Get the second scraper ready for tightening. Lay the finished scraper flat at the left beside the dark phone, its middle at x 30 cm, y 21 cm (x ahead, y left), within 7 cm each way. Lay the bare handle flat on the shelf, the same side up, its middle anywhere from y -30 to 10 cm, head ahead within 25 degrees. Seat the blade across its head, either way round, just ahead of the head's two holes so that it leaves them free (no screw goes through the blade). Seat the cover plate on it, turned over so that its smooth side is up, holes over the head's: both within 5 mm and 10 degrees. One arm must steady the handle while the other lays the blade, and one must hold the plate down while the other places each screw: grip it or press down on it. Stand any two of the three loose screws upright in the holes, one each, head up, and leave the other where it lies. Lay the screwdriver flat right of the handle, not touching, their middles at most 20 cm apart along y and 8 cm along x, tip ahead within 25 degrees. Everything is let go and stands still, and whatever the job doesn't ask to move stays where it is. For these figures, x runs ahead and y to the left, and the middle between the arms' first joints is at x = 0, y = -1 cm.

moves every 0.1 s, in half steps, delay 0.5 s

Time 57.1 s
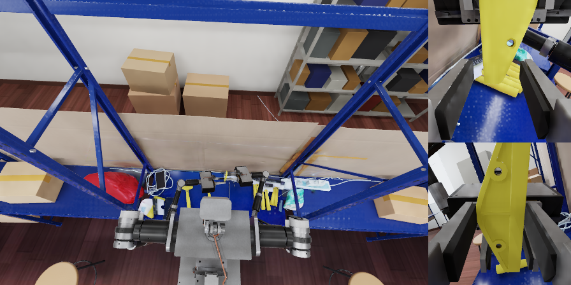C557 R525797367402485487482532593029e570818294 L524807366598517513518469407029e422825278

L500500500500500500492
L500500500500500500495
L500500500500500500492
L500500500500500500495
L500500500500500500493
L500500500500500500495
L500500500500500500493
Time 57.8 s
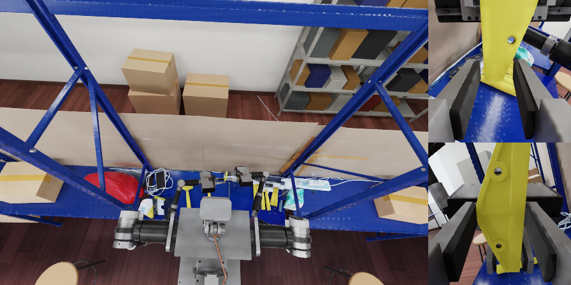C557 R525797367402485487482532593029e570818294 L524808366598518513518469407019e422825278

L500498500500500500506
hold
hold
hold
hold
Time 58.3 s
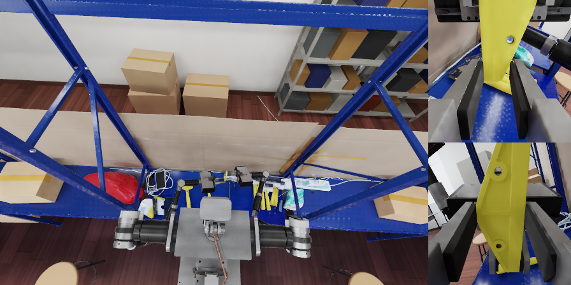C557 R525797367402485487483533593029e570818294 L524808366598518513518469407016e422825278

hold
R500500500500500500514
R500500500500500500514
hold
hold
hold
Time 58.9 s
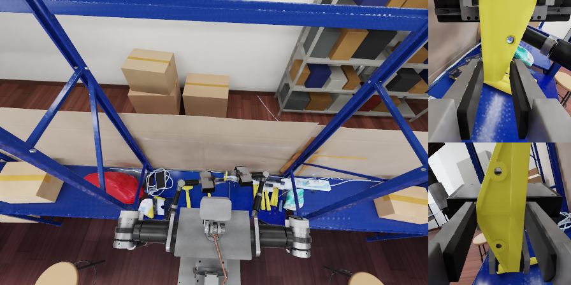C557 R525797367402485487483533593029e570818294 L524808366598518513518469407016e422825278

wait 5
R518502503e510502505
R550506507e531504514
R557508509e533504516
R530504504e516502509
R506500502
hold
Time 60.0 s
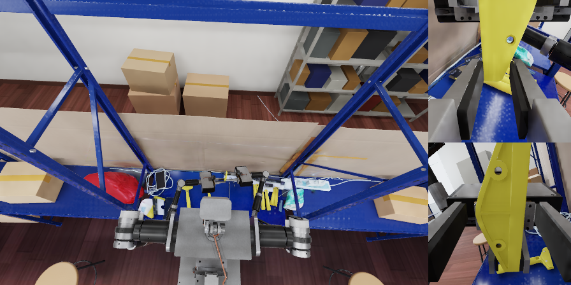C557 R526797367402485487482533593042e571818294 L524808366598518513518469407016e422825278

hold
hold
R496506498506498494500e504500504
R486526495521492477500e519500515
R482552491540484454500e539500528
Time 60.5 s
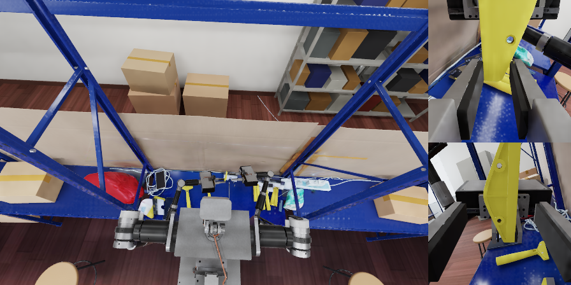C557 R534798368402486487483532593042e577819298 L524808366598518513518469407016e422825278

R492576492555478437500e556500539
R514594497564470429500e564496545
R544600506564464425500e570492546
R569590517558462429500e570488546
R579572522551464437500e564488539
R573552522537472448500e550488530
R549528516520482469500e529492519
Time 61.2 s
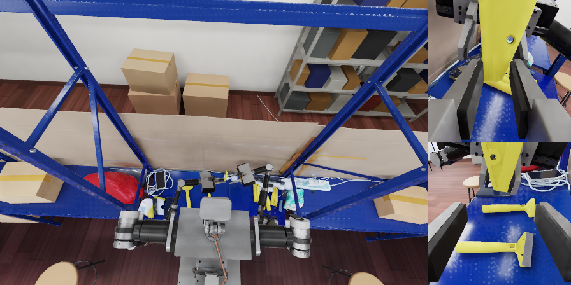C557 R532815366411538475473502596042e586819304 L524808366598518513518469407016e422825278

R518508507505494490500e512496507
hold
hold
hold
hold
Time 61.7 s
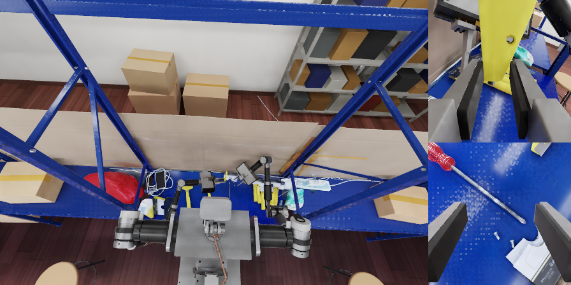C557 R550832371451585480443487581042e600816312 L524808366598518513518469407016e422825278

R496514500506496494500e500502498
R490552501517484475500e498506492
R488588501528470457500e493508486
R488600505537458448500e493512482
R492588508539452446500e493512480
R496564506534456454500e495510484
R494534504523472473500e499506488
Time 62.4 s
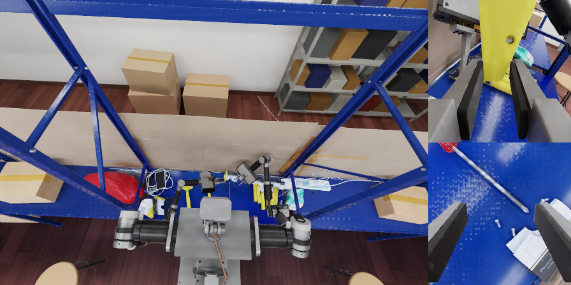C557 R550838372461591483437488577042e601817312 L524808366598518513518469407016e422825278

R496512500507490490500e500502496
hold
hold
hold
hold
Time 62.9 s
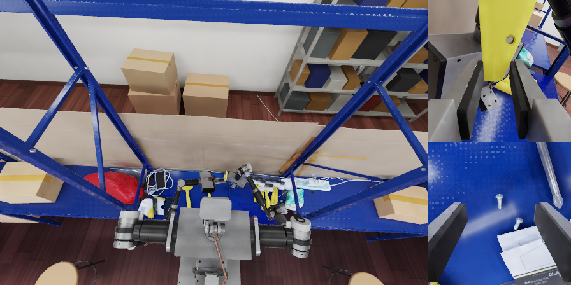C557 R549858374505600508411501546042e600819309 L524808366598518513518469407016e422825278

L498506498502504504500e498500508
L494520496507512516500e497500528
L486538497511518527500e495500552
L470550504514524539500e492496571
L450556511514526547500e492492587
L431550524513522549500e491488591
L419544530509518550500e490484587
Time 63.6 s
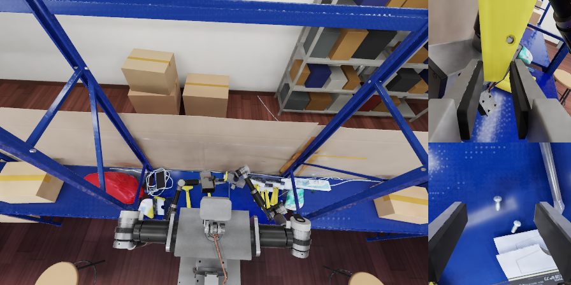C557 R548858374505600508411501545042e599819308 L524810365597523509515472405016e422825282

L420530532506514544500e492482577
L433516527506510534500e493484560
L459506518503504520500e496490536
L484502509500500506500e499496514
hold
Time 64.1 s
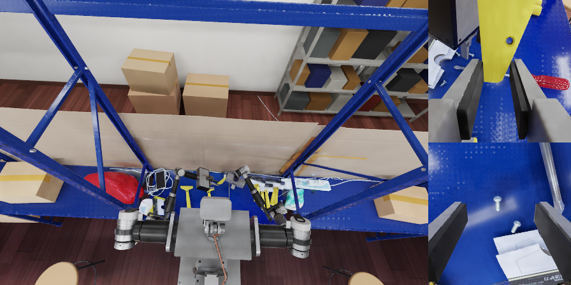C557 R548858374505600508411501545042e599819308 L508825367577563492502486401016e420823300

hold
hold
hold
L502510500500502506500e504498504
L502534502499504518500e513494511
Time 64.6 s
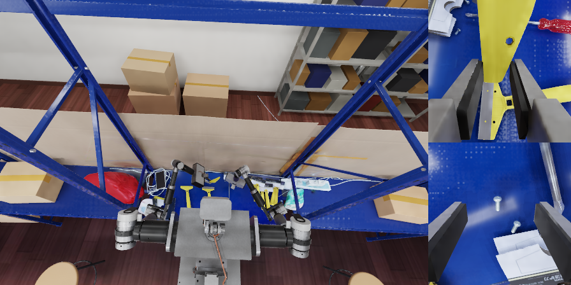C557 R548858374505600508411501545042e599819308 L499828371566575491500488401016e419820311

L502562504500506530500e523490519
L496578504502508542500e531486522
L486582505503510552500e535482526
L476576509505510556500e540480530
L467562514507510554500e537480526
L465544516508508548500e531482522
L469526516508506540500e525484519
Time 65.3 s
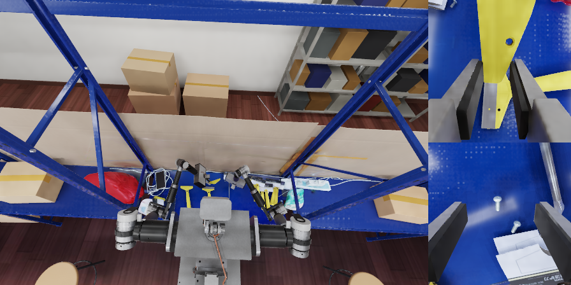C557 R548858374505600508411501545042e599819308 L497843372541590488499488401016e424818315

L480512509505504524500e515490511
L494502504502502508500e506496504
hold
hold
hold
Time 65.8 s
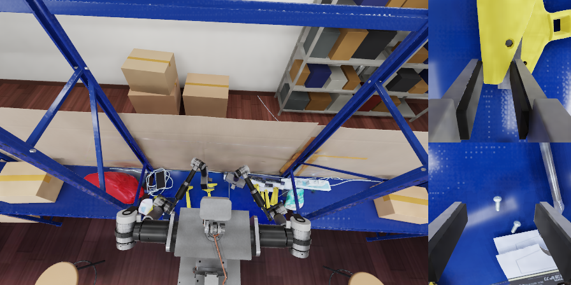C557 R548858374505600508411501545042e599819308 L488857375499600492496492400016e431814320

hold
L496508492500502500500e496504494
L487524475498506502500e487514481
L486526471498506504500e487514479
L491514484e493506490
L498504496
hold
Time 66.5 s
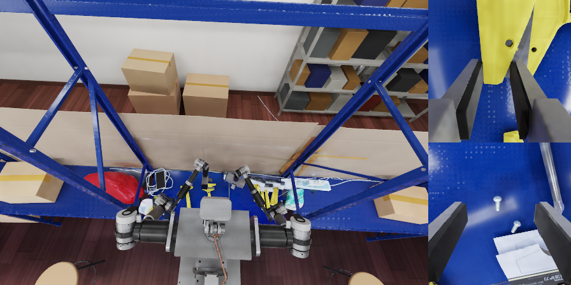C557 R548858374505600508411501545042e599819308 L487858375495600494494493400016e432814320

hold
hold
L500500498500500500509
L498502496
L496502496
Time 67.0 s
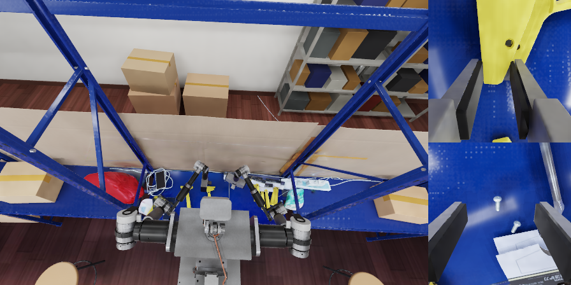C557 R548858374505600508411501545042e599819308 L486860372494600493492493401016e431815318

L498502496
L498502498e487500511
L496502498e485500513
L494502500
L498502496
L498502496
L496502498
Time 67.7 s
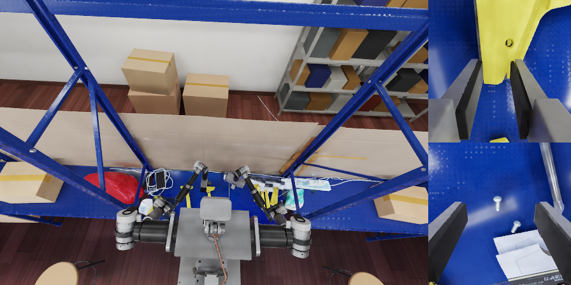C557 R548858374505600508411501545042e599819308 L485861370494600493492492401017e430816318

L498502498
Le491498510
Le493498510
hold
hold
